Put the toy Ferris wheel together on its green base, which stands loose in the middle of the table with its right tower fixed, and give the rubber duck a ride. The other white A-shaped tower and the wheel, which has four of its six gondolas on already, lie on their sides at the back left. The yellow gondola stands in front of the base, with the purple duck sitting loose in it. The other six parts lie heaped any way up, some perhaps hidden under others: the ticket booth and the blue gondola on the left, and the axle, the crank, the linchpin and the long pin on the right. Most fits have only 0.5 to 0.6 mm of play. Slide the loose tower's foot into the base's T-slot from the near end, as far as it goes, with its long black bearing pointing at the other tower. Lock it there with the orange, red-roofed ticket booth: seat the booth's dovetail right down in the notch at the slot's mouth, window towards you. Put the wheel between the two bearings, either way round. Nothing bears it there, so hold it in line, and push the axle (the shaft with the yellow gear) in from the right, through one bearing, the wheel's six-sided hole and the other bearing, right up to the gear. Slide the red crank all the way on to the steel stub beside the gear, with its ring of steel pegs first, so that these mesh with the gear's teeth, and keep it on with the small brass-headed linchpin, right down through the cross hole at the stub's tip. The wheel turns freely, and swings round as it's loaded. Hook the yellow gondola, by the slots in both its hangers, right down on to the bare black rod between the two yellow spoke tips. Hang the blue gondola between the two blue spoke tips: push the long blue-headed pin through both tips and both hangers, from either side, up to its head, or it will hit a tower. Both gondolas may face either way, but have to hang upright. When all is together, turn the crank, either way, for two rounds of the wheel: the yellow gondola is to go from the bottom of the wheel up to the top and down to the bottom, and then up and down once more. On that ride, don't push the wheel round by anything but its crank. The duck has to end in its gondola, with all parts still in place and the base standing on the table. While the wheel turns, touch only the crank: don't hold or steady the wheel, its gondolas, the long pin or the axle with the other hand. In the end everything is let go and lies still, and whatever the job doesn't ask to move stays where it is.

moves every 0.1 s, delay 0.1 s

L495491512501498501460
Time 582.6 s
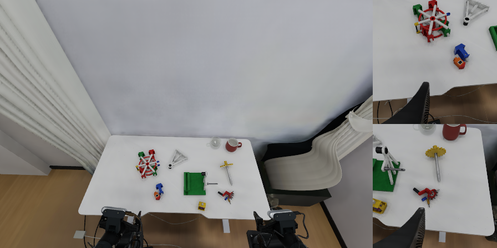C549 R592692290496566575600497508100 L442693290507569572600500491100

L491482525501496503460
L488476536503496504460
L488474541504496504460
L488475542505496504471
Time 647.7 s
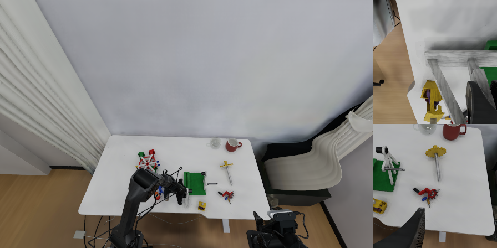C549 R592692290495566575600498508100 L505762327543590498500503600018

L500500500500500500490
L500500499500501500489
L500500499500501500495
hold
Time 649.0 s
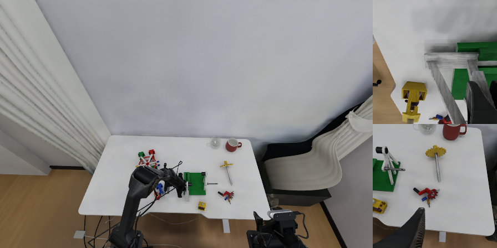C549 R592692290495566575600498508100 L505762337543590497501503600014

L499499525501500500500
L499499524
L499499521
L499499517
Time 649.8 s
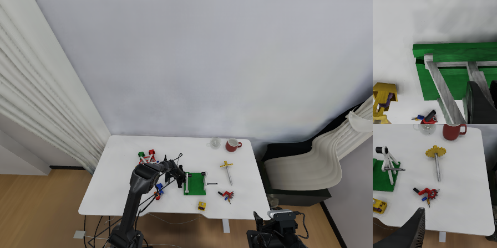C549 R592692290495566575600498508100 L505762350543590498501502600014

L500499508
L500499506
L499499507
L500499507
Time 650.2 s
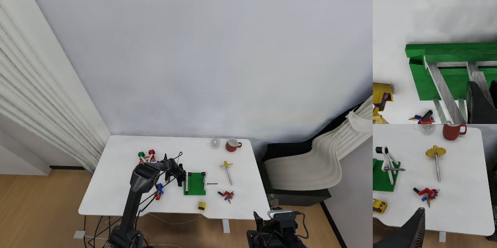C549 R592692290495566575600498508100 L505762353543590498501502600014

L500499506
L500499504
L500498504
L500498504
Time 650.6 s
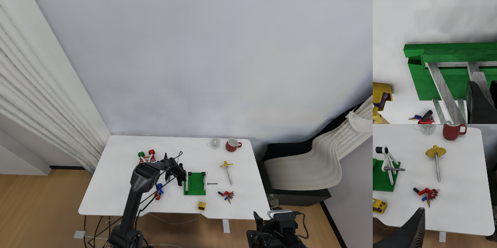C549 R592692290495566575600498508100 L505762353543590497502503600014

L500498504
L500498504
L500498504
L500498504
L500499504
L500499503
L500499503
L500499503
L500499503
L500499503
L500499503
L500499503
L501499502
L500499502
L500499502
L501499502
L500499502
L500500501500500500510
L500500499500500500510
L500501498499500500505
L500502496
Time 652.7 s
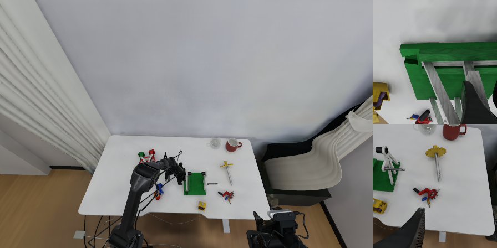C549 R592692290495566575600498508100 L505762354543590497501502600023

L500502496
L500502497
L500502497
L500502497
L500502497
L500502497
L500501497
L500501497
L500501498
L500501498
L500501497
L495491498
L491481498
L484475496502505501500
L479472494504510502500
L479483492507516504500
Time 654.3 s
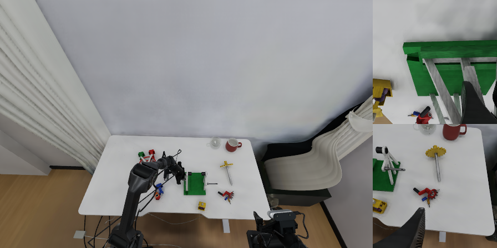C549 R592692290495566575600498508100 L502758355542590498502501600023

L480495489508521505500
L482502487508523506500
L482504488508524506500
L482503490509524506500
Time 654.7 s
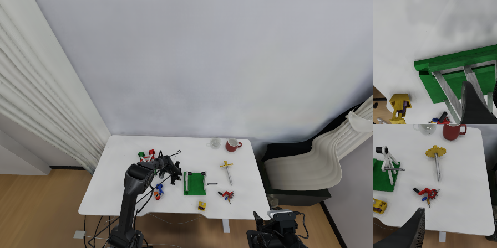C549 R592692290495566575600498508100 L496756352538593497523494597023

L482503491509524506500
L483502491509524505500
L483502490508524505500
L483502490508525505500
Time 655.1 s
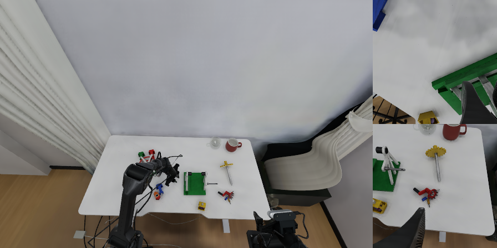C549 R592692290495566575600498508100 L490758349532595496547488587023

L483502490508525505500
L483501491507525505500
L483501491507525505500
L484501491507525505500
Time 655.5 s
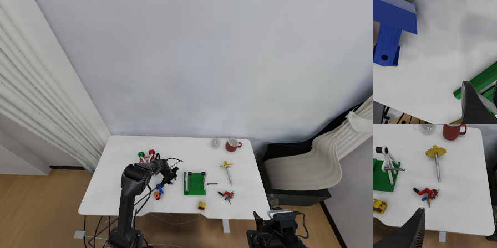C549 R592692290495566575600498508100 L485759347527596496569484571023

L484501490507525505500
L484501490506525505500
L484500490506525504500
L484500490505526504500
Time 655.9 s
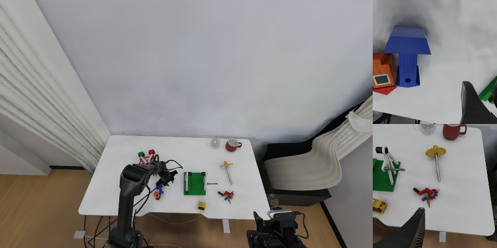C549 R592692290495566575600498508100 L479760344521598495586484549023

L485500490505526504500
L485500490505526504500
L485500490505526504500
L486500490505525504500
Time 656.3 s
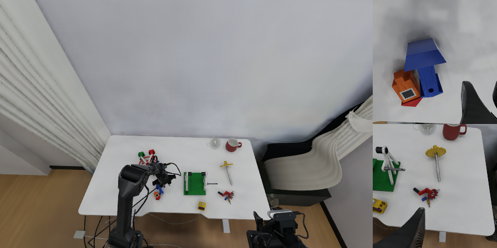C549 R592692290495566575600498508100 L474761341516599495596485523023

L486500489504525504500
L486500489504526504500
L486499489504526503500
L487499490504526503500
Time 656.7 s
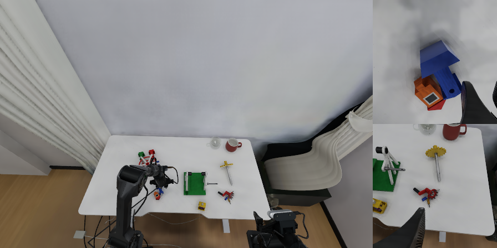C549 R592692290495566575600498508100 L470762339512599495599488496023

L487499490503526503500
L487499489503526503500
L487499489503526503500
L488499489503526503500
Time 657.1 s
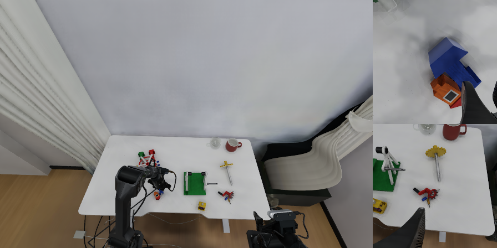C549 R592692290495566575600498508100 L466762336508600496595491469023

L488499489502526503500
L488499488502526503500
L489499488502525503500
L492499491501518502500
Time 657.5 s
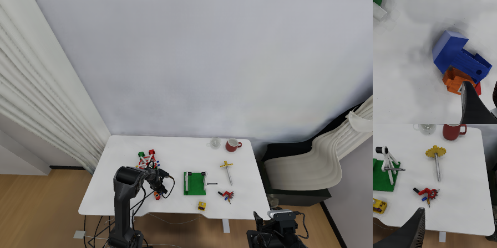C549 R592692290495566575600498508100 L462763333504600496583494444023

L493498492501516501500
L493498492501516501500
L493498491501517501500
L493498491501517502500
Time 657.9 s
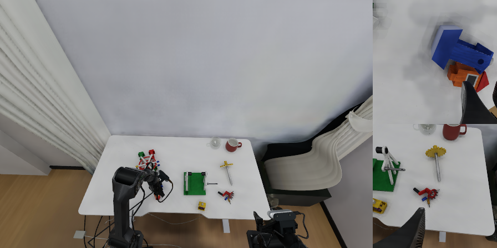C549 R592692290495566575600498508100 L459763331503600496571496430023

L493498491501518502500
L494498492500515501500
L496498494500510501500
L498498496500505500500
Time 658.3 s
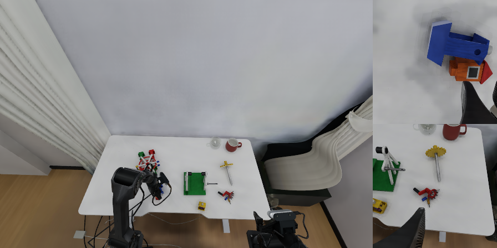C549 R592692290495566575600498508100 L458763330501600497559497419023

L499498496
L499498496
L499498496
L499498496
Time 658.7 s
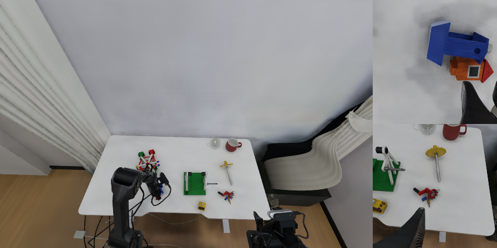C549 R592692290495566575600498508100 L457763330501600497557497418023

L499498496
L499498496
L499498496
L500499497
hold
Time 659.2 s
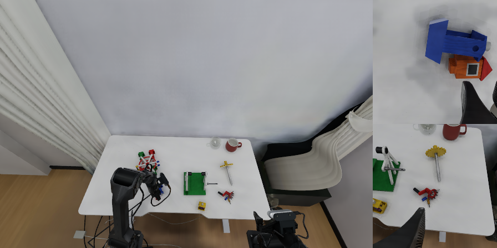C549 R592692290495566575600498508100 L457762329501600497556497417023

hold
hold
L502510501500500500539
L503518502501500500539
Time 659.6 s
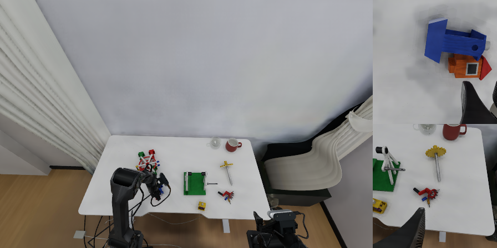C549 R592692290495566575600498508100 L457763329501600497556497417031

L503519502500500500524
L502519501500500500505
L502518501
L503517502
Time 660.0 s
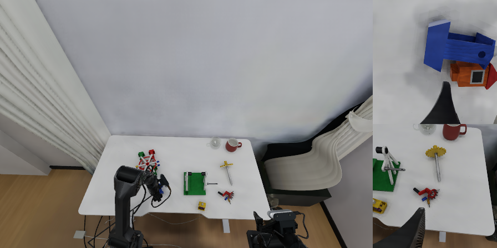C549 R592692290495566575600498508100 L457768329501600497556497417062

L503512502
L503510503
L503510503
L503510502
